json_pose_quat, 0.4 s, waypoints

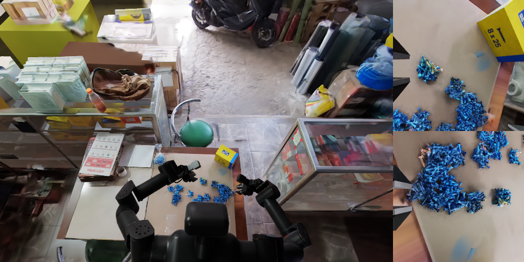R 429 -229 80, 15 51 -85, 96 -28 0, 23. L 482 68 118, 21 -49 -85, -92 -40 0, 24. Camera -82 26 1476, 57 3 -82, 7 -100 1
{"right": {"position": [0.429, -0.229, 0.080], "rotation": [0.165, -0.770, -0.575, -0.220], "gripper": 0.023}, "left": {"position": [0.482, 0.068, 0.118], "rotation": [0.151, 0.803, -0.528, 0.232], "gripper": 0.024}}

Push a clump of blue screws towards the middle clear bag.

{"right": {"position": [0.428, -0.229, 0.080]}, "left": {"position": [0.415, -0.070, 0.078], "rotation": [0.162, 0.782, -0.559, 0.222], "gripper": 0.023}}
